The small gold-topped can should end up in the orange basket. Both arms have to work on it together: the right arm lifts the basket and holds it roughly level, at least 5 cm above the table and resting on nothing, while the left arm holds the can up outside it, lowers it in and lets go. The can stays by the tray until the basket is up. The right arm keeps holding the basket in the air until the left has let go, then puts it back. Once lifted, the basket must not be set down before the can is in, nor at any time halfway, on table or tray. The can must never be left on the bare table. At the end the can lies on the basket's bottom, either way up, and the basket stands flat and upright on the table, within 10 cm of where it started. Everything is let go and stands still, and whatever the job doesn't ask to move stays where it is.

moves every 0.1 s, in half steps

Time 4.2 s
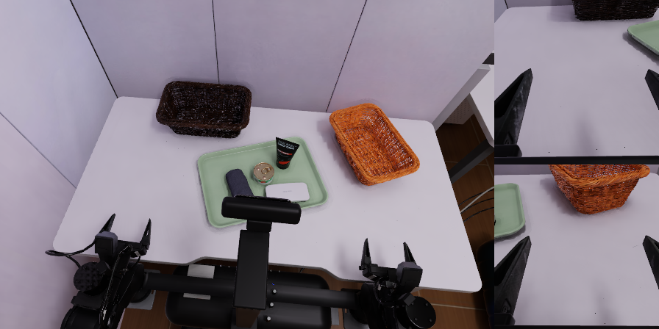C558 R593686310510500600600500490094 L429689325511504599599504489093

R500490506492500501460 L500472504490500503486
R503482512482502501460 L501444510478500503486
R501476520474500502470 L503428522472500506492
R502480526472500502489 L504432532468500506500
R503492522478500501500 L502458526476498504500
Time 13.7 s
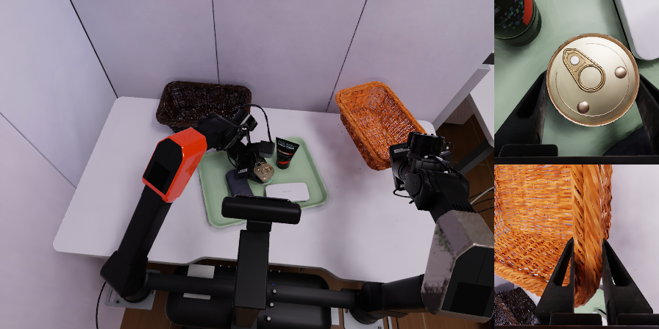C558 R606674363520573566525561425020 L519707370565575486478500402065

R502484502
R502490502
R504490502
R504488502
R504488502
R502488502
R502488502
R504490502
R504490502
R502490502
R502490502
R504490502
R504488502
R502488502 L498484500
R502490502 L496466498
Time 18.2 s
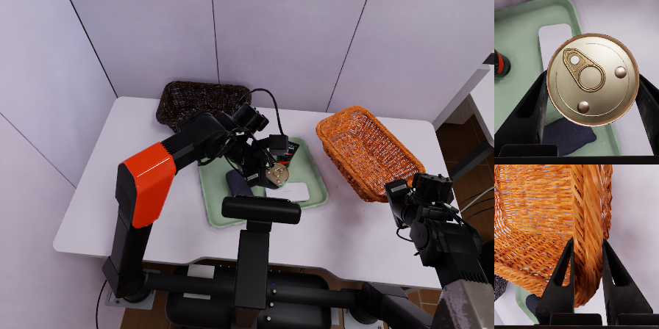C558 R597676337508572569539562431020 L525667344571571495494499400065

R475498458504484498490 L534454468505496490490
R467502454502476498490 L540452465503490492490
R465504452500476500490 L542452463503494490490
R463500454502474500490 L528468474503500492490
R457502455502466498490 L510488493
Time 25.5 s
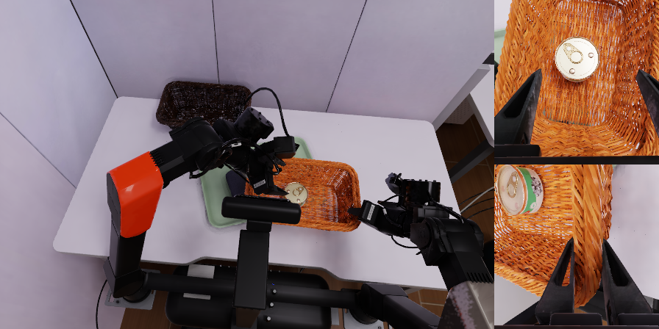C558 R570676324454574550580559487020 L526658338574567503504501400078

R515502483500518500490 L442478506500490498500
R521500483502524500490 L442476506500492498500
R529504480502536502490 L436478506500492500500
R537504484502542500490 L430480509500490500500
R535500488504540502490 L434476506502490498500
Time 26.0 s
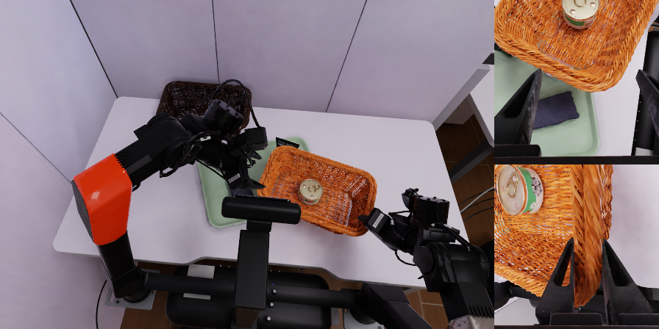C558 R577677320469573560573559465020 L512654340574567509511501401078

R538496502504540502490 L438480504502492498500
R541498509504540500490 L444482504502492498500
R543496521504540500490 L448486505500492500500
R546496529504540500490 L452486505500494500500
R549494543502540500490 L456488505500494500500
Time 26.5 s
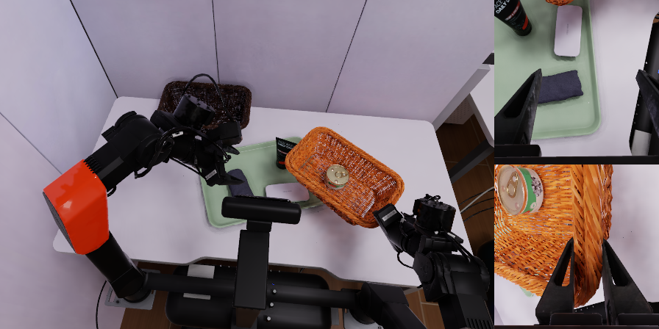C558 R587677324491572569556561444020 L500650341573567514517501402078

R552494553500540502490 L460490505500494500500
R550498563498536500490 L468494502500494500500
R549500571498532498490 L472496504
R540500568498526498490 L478496501500496498500
R534512568496522498490 L480498503
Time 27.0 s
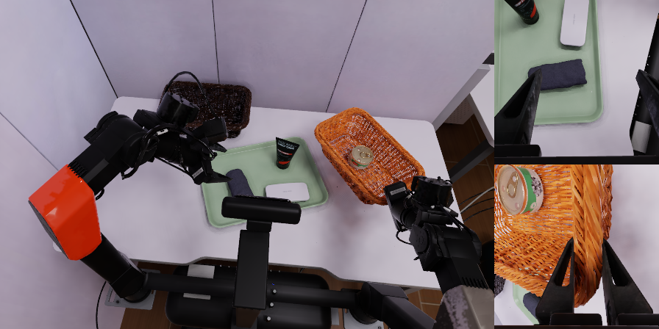C558 R598676338510572569538561430020 L493649342573567516521501402078

R533522570496520498490 L482498501500496500500
R531528572496520498490 L482498503
R521522551496512498490 L488498501
R519530547498510498490 L492500501
R522538555500512498490
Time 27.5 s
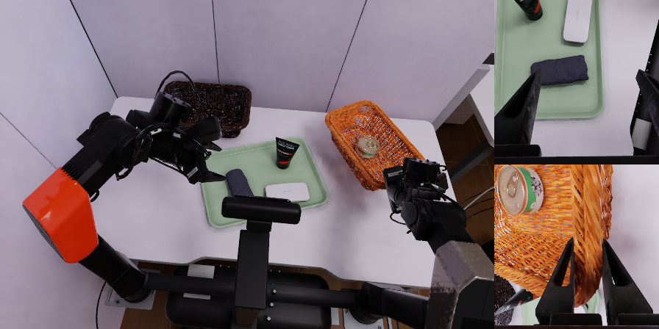C558 R603682351518573566530560426020 L490649342573566518523501403078

R524548563498516498490
R517542541494510498490
R512550533496508498490
R514556533498508498490
R512548525498506498490
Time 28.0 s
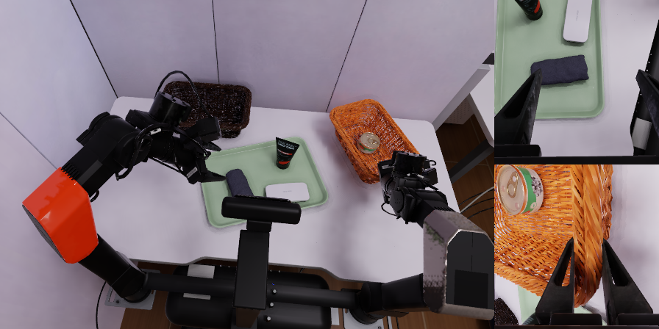C558 R606692361522574564524559423020 L490649342573566518523501403078

R509542513496504498490
R507530508
R507522508
R506520502
R504518498498504498531
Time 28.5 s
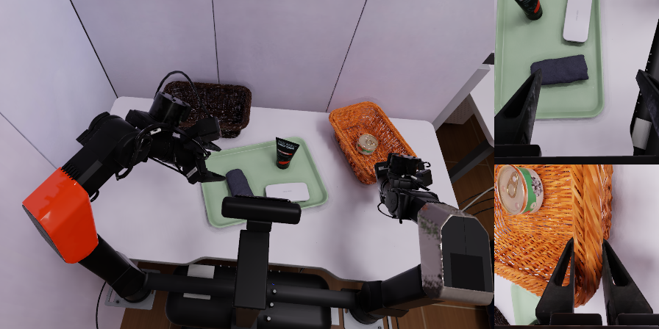C558 R607697363524572565524560424022 L490649342573566518523501403078

R504514496496504498531
R502514494494502500525
R503516492492502501506
R503516490494502498500
R503516490494502498500
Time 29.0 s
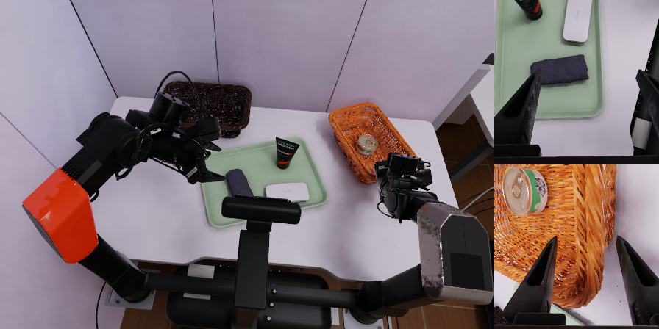C558 R607697364524572566524561425049 L490649342573566518523501403078

R503516492494502498500
R503506484492502499500
R502496474492502499500
R501472460494502498500
R501456456
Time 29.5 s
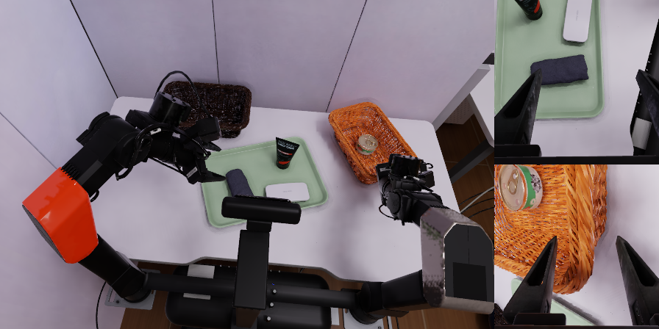C558 R606694360524574564524559423049 L490649342573566518523501403078

R502462464
R502470470
R502478470
R502478472
R502482476
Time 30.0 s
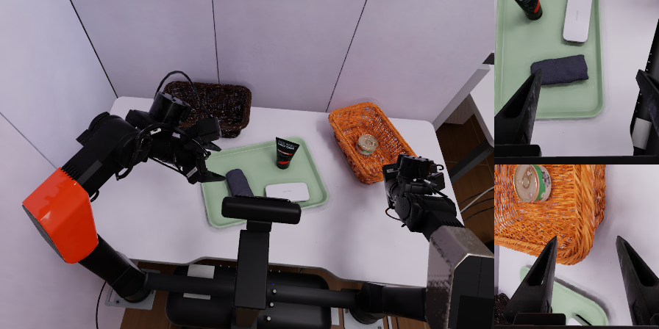C558 R606685354524573565524560424049 L490649342573566518523501403078

R503488478
R505496482
R505498484
R505500484
R503498484
